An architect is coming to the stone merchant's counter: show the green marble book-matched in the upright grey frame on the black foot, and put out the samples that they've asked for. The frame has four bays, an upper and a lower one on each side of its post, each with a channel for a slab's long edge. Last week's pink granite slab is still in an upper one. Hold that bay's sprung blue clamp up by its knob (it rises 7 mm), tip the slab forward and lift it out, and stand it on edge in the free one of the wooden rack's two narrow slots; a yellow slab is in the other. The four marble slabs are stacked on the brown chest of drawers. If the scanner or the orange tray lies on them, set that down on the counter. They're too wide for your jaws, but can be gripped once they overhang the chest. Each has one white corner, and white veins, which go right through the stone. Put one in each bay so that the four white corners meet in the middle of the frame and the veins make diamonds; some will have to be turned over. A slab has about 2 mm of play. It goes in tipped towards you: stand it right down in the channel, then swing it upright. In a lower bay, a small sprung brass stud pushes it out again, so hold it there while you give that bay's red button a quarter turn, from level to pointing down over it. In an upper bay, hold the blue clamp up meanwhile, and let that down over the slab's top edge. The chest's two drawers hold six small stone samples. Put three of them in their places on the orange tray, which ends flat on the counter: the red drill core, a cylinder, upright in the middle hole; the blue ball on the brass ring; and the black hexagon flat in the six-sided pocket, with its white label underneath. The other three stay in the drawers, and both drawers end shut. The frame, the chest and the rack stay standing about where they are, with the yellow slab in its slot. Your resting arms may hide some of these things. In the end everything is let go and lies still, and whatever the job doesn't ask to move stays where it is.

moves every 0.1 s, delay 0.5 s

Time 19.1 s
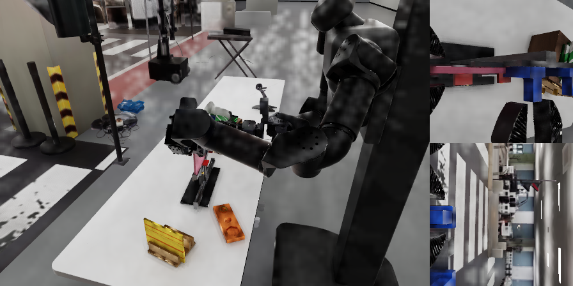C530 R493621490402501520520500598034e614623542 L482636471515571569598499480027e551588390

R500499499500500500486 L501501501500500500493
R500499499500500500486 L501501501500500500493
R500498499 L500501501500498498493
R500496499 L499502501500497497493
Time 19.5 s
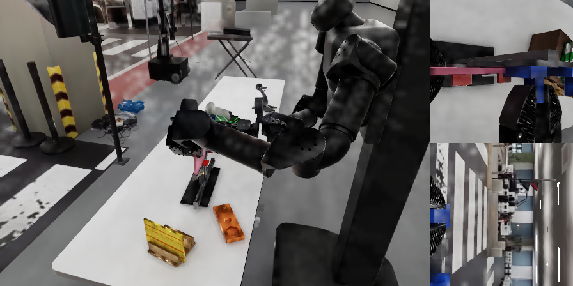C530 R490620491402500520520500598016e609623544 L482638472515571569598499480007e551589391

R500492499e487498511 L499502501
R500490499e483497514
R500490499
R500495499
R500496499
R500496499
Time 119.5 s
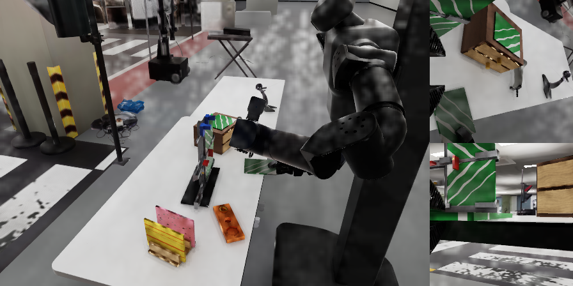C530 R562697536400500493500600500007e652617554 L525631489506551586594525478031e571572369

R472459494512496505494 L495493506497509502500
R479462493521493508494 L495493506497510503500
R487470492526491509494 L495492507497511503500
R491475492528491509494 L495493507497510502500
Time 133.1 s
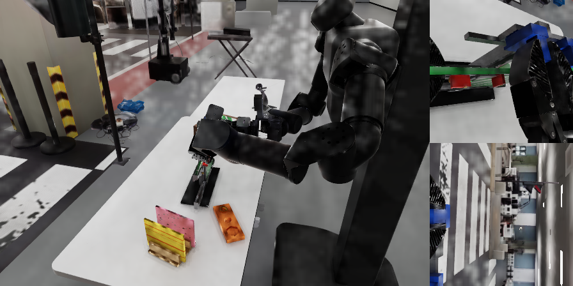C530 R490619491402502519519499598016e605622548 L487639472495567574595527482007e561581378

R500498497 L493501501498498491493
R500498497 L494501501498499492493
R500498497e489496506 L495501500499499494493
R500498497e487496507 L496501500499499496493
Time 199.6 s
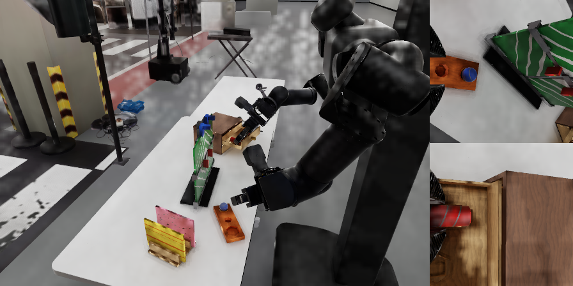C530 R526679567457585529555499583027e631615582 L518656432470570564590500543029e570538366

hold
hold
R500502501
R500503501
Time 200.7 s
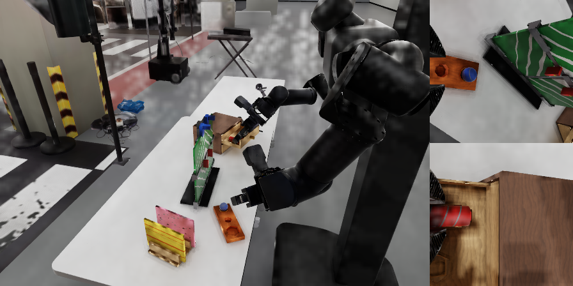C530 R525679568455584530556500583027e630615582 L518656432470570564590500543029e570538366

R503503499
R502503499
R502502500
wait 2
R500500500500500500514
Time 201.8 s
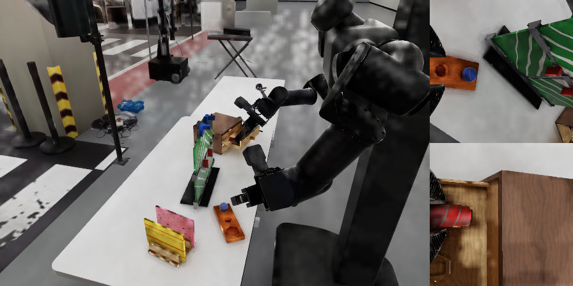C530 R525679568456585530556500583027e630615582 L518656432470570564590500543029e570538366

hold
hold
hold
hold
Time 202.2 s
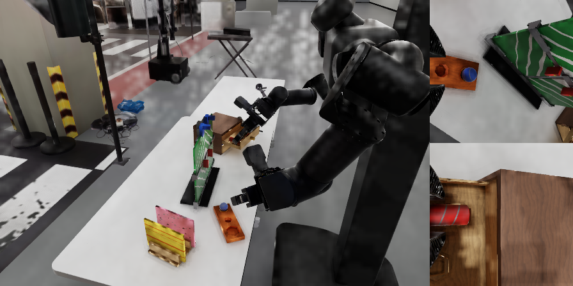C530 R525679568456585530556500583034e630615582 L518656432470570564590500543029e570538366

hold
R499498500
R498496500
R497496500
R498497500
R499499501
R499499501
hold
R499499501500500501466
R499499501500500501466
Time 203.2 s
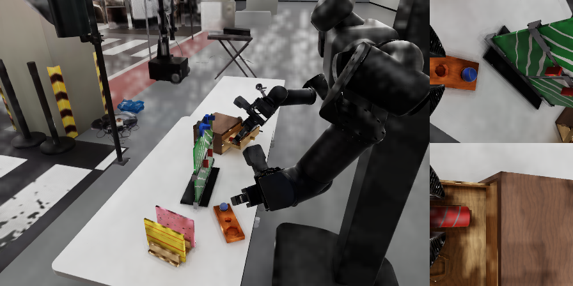C530 R525679568457585530556499583034e630615581 L518656432470570564590500543029e570538366

R500500501500500500476
R500500500500500500478
R500500500500500500478
R500500500500500500478
hold
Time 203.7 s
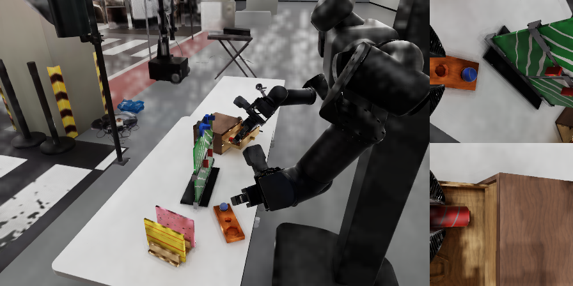C530 R525679568456585530556500583024e630615582 L518656432470570564590500543029e570538366

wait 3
R501487500 L503497512501503500500
R501475500 L506493524504506500500
R501459495499494503490 L510486544508511501512
R502450489498489505490 L513484554510514502512
R505460481497479509490 L514481560511515502509
R508475472496470512490 L514481559511515501500
R514487471497468512490 L513480560511515501500
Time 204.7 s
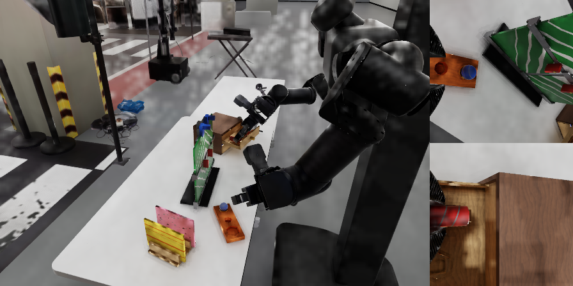C530 R525677567457585530556499583024e630615582 L519656433471571564591500542029e570538366

R514490470497467512490 L512480560511515502500
R514491470496467511490 L512479560511515502500
R514491471496468511490 L512479559511514502500
R514492471496468512490 L510480555511513502500
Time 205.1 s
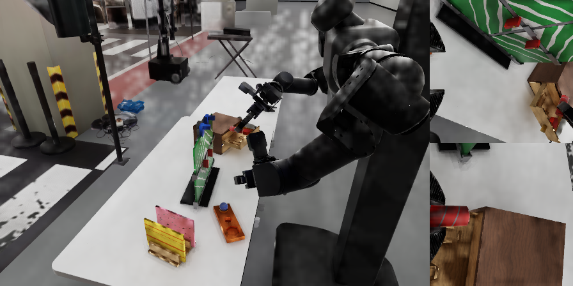C530 R526659561443581514534508594024e634607592 L526650456486560579598496521040e572548365

R515493470496468512490 L510481552510513501500
R515495471496468511490 L508486543508511501500
R514494471496468511490 L507488536507509501500
R511493472496468512490 L505493525505506501500
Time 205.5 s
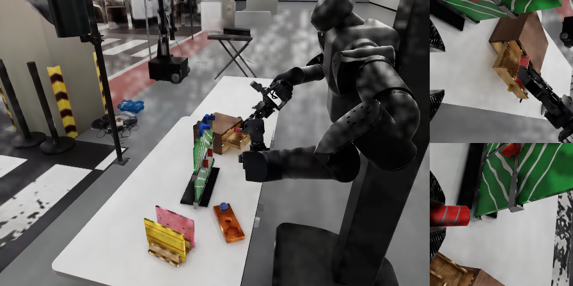C530 R530654547431568477484516597024e642591606 L532643480504548588600495498040e575567366

R510492472495468512490 L504495518503504500500
R507492474495472511490 L502498508
R505493477496475511490 L501500503
R503494482497481508490
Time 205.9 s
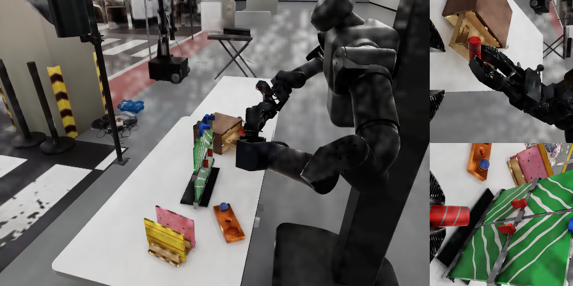C530 R536649534440553440437515577024e641582612 L537636499519536591598499480040e574586374

R501496488498487506490
R499498494499494503490
R498500498
hold
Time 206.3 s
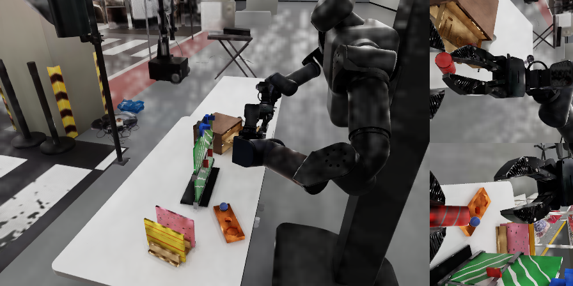C530 R541646522465540415409506540023e636588610 L538634505524533592597500475040e572592379

hold
hold
hold
hold
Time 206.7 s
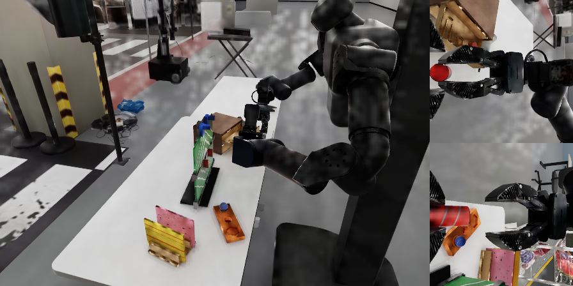C530 R542644518476536410403500525023e631593607 L538634505524533591597500475040e572592379

L502506508
L504512516
L506513519500500500496
L505513517
L504510514
L503509512
L501505506500500500462
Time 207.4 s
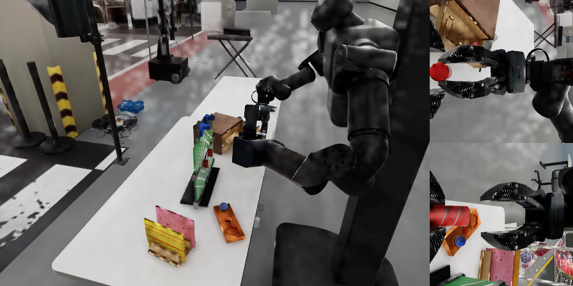C530 R542644518477536410403500525023e631594607 L539636507524533591597500475040e572594380

L500501502500500500462
L499500500500500500473
L499500500500500500477
L499500500500500500477
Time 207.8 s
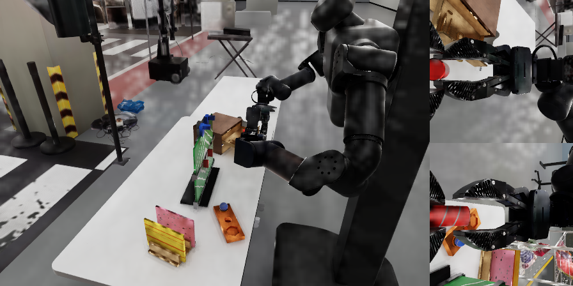C530 R542644518477536410403500525023e631594607 L541641514524533591597500474037e572599385

L500499500500500500477
hold
hold
hold
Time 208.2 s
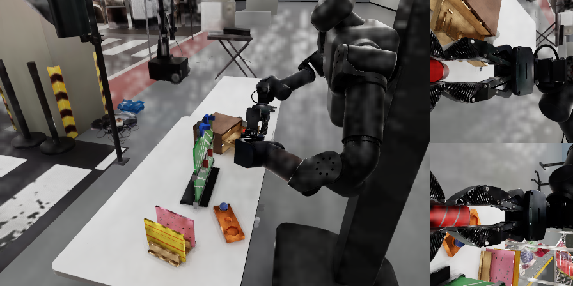C530 R542645518477536410403500525023e631594607 L541642515524533591597500474023e572600386

hold
R500500500500500500514
hold
hold
R500500500500500500493
R500500500500500500489
R500500500500500500491
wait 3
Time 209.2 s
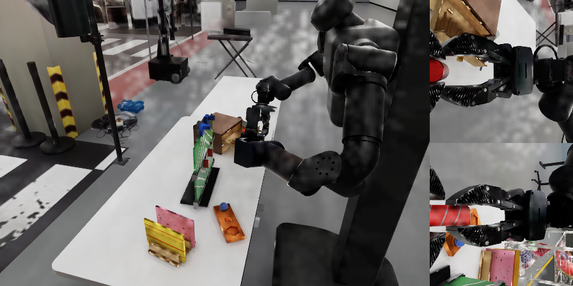C530 R542645518477536410403500525034e631594607 L541642515524533591597500474023e572600386

hold
R501499502500500500514
R501498504500500500514
R505493517500500500510
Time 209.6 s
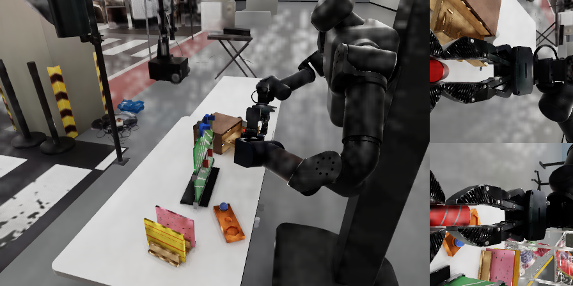C530 R542645518477536410403500525025e631594607 L541642515524533591597500474023e572600386

R509488529
R510497538501510499500 L495505489496500501490
R510506540502520497500 L490509478492500502490
R515519532502526494500 L482515463487499504490
R514525524502530494500 L478518453484499505490
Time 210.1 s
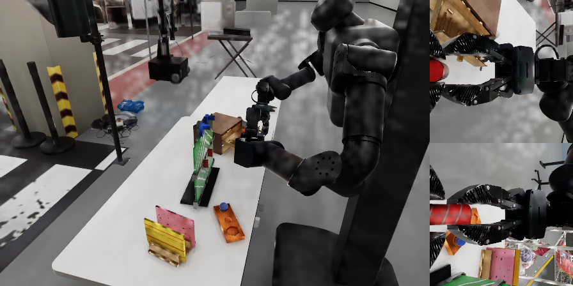C530 R542644519476536410403500525036e632591609 L541642515524533591597500474023e572600386

R516529518501531493495 L475520447482500505490
R515528517500531493495 L475519447481500505490
R514527516500532494500e527509487 L475519448481500505490
R513527516500533494500e535520479 L476519448481500505490
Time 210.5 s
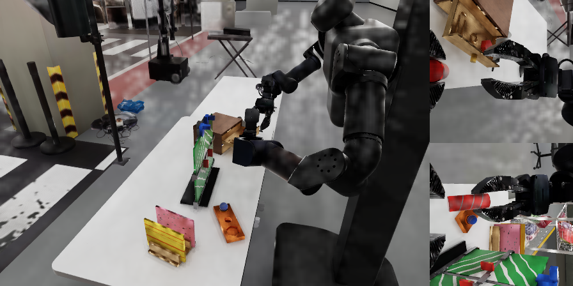C530 R543642533463537415408500540037e637579615 L539644510524539589597499474023e571597384

R512527517500533494500 L476520447481499505490
R510526518500532494500 L477521447482499505490
R511527516500532494500 L477521447482500505490
R509526517500533495500 L477521447481500505490
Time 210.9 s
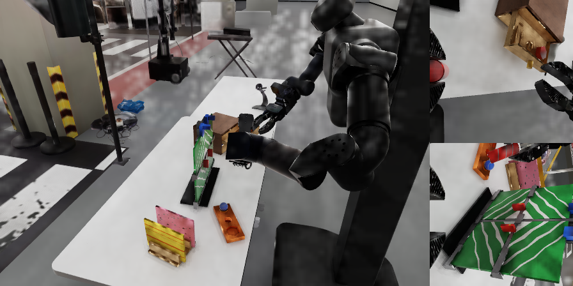C530 R545652544431542442437503578034e643569617 L530653489520561576597499475023e569586376

R508525516500533495500 L479519452483499504490
R507525517501532495500 L482518457485499503490
R505521514501526497500 L489523473490499502490
R504518511501522497500 L495527489494500501490
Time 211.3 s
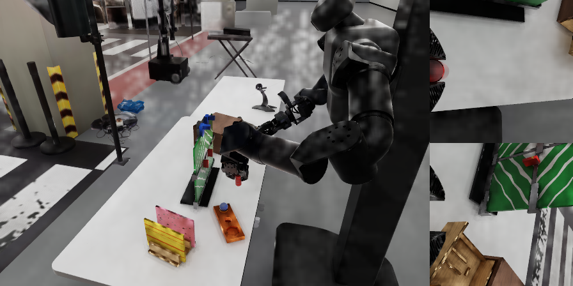C530 R549665555414550487488505599033e658582604 L519662465514583554597500475023e567578373

R503513508500516498500 L502525500
R501509504500511499500 L503519504
R501505503500506499500 L501510503
R499502499 L502504501
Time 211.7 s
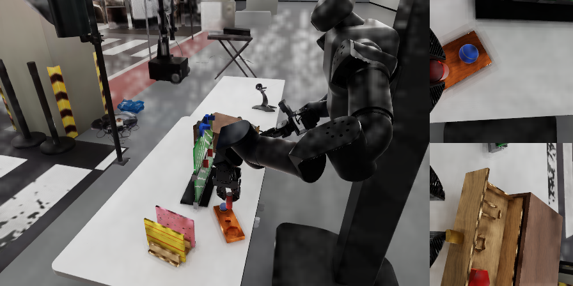C530 R552675563422555528534502594033e666596585 L511669446508594534597501476023e566577373

hold
hold
hold
hold
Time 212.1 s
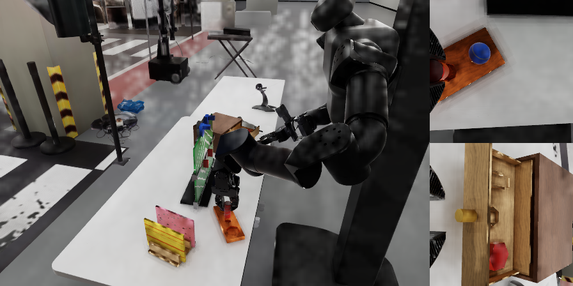C530 R554679567431557544554500584033e666603573 L510677445507595530597500475023e565581375

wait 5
R493500504 L500505501
R487500507 L500510501500499501490
R482498511 L501511503
R483499511 L502510503
R485499511 L501508502
R487499510 L501506500
R486499511 L500505500
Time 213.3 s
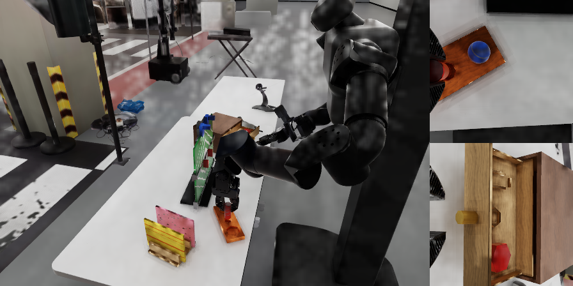C530 R552680567432558544554500584033e665604573 L510679446507595530597501476023e565582376

R484499512 L500504501
R480499515 L500505501
R477498518 L500506500
R474497520 L500507499
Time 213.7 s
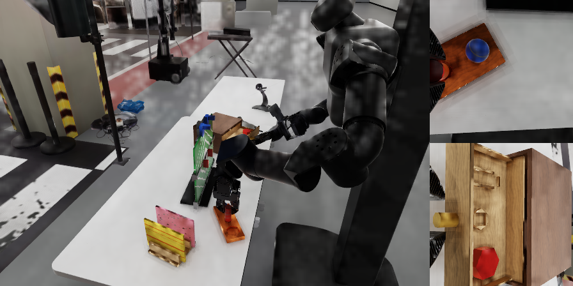C530 R546680571432558544554500584033e661606574 L511683446507595530597501476023e565584377

R473497521 L500507500
R473497521 L500507500
R474497520 L500507501
R477497517 L500505501
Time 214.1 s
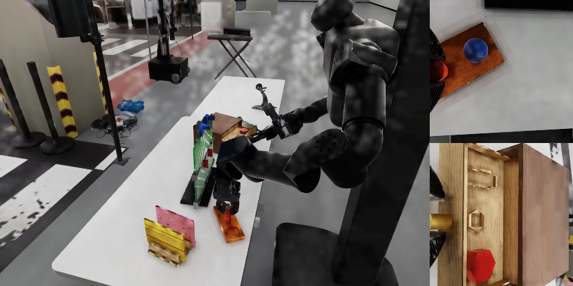C530 R540681574432558544554500584033e657609575 L511684447507595530597501476023e565585377

R481497515 L500504501
R487498511 L500503501
R491498509 L500503501
R495498505 L500503500
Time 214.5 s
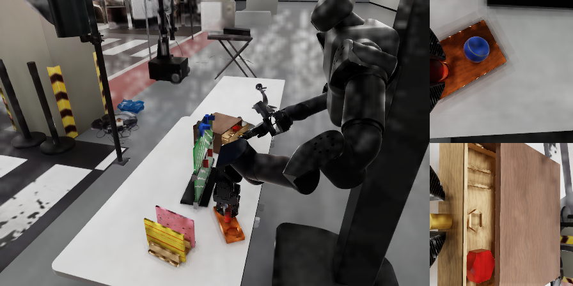C530 R530681581432558544554500584033e650611577 L511686446507595530597501476023e565586378

R498498504 L500503500
R499499503 L500503500
R499499503 L500503500
R499499502 L500503500
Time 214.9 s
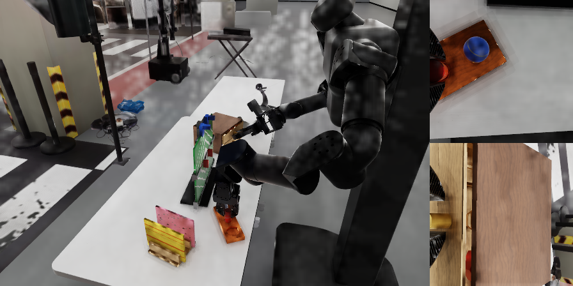C530 R524680585431558544554500584033e645613578 L511687447507595530597501476023e565586378

R499499502 L500503500
R499499502 L500503500
R499499502 L500503500
R499499502 L500503500
R499499502 L500503500
R499499502 L500503500
R499499502 L500503500
R499499502 L500503500
R506500499 L500503500499500500514
R512500496 L500503500
R511514495 L501500500500500500511
R507527495 L499494500
R503533496 L499477501
R499529498 L499462502
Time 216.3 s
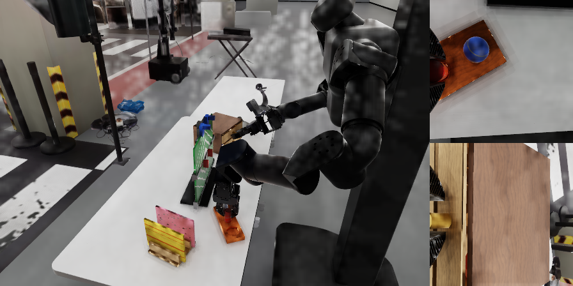C530 R523680586431558544554500584033e645613578 L511687447507595530597501476024e565586378

R496520501 L502456515507493502500
R495514501 L509458527513487502500
R496507500 L520466538518482501500
R499503497 L523472546522479501500
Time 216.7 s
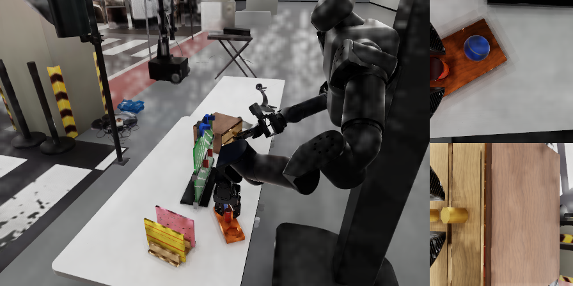C530 R526686586431557545555500584033e646614576 L511685446507595530597500476035e565585377

R501501497 L526477543521479500500
R501501497 L524479539519481500500
R501501496 L520483533516485500500
R501501496 L519486528514487500500
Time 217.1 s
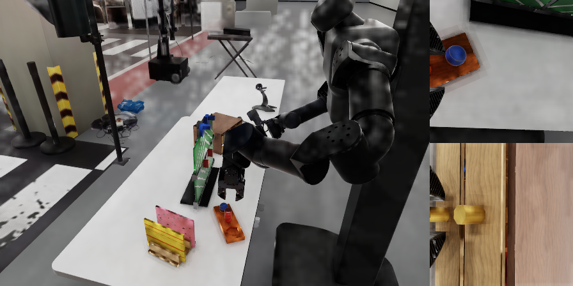C530 R524693587431557545555500584033e642616574 L513670454500590543599504491035e568577372

R501501497 L513490520510491500500
L511493515507494499500
R501500499500501500468 L505496508504497500500
R500500499500501500468 L504499504
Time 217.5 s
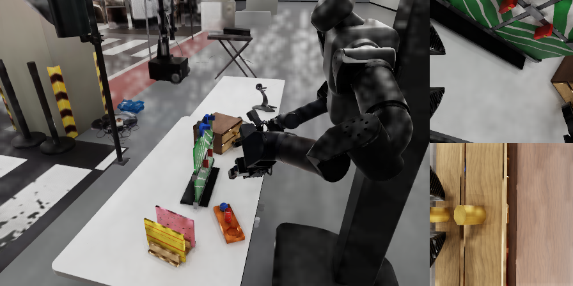C530 R524693587431557545555500584033e642616573 L521660472482574565597504522035e574572368

R500500499500500500477
R500500499500500500486
R500500499500500500486
R500500499500500500486
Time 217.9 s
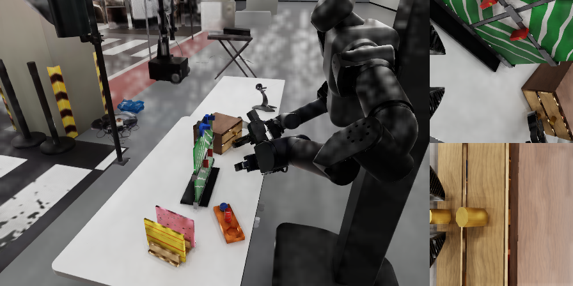C530 R524694586431557545555500584028e642616573 L526656479473565571594501535035e577573367

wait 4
R501500499
R503500497
R508500494
R511500492
R515500490
R517500488
R520500487
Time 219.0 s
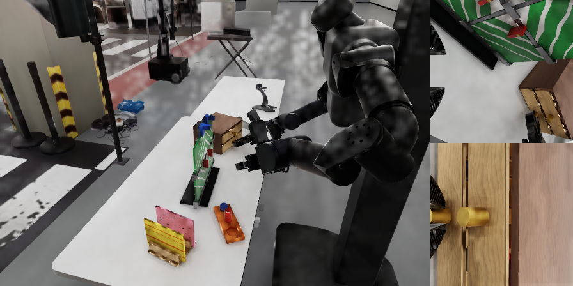C530 R524694586432557545555500583016e642616573 L526656479473564572594500535035e578573367

R521500486
R522500485
R522500486
R520501486
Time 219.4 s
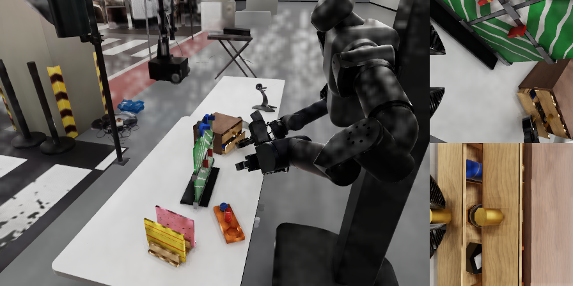C530 R529694583432557546555500583016e646615572 L526656479473564572594500535035e578573367

R519501487
R516500489
R514500491
R510501494
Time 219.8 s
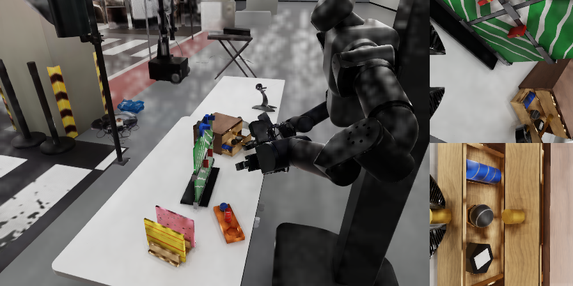C530 R538694577432557545555500583016e652613570 L526656479473564572594500535035e578573367

R506501496
R503500498
hold
hold
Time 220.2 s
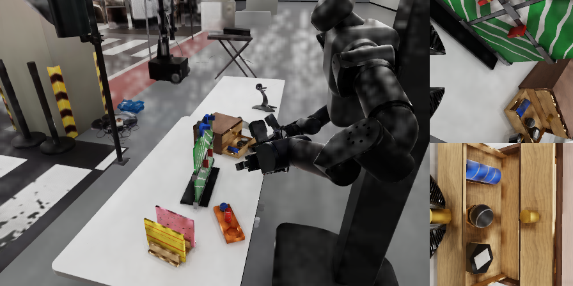C530 R544693573432557545555500583016e656611569 L526656479473564572594500535035e578573367

hold
hold
R500500500500500500514
R500500500500500500510
